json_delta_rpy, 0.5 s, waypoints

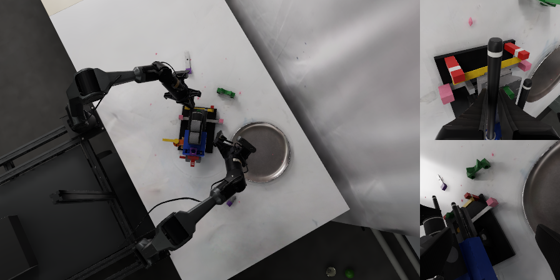R 474 -81 160, 28 65 -70, 38 -75 -55, 99. L 419 137 103, 23 -49 -84, 71 -50 49, 11. Camera 310 -223 1442, 8 14 -99, 88 -48 0

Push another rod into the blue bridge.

{"right": {"position": {"x": 0.1, "y": -0.2, "z": 0.0}, "rotation": {"roll": 0.0, "pitch": 0.0, "yaw": 0.1}, "grip": 1.00}, "left": {"position": {"x": -7.3, "y": -13.5, "z": -1.2}, "grip": 0.07}}
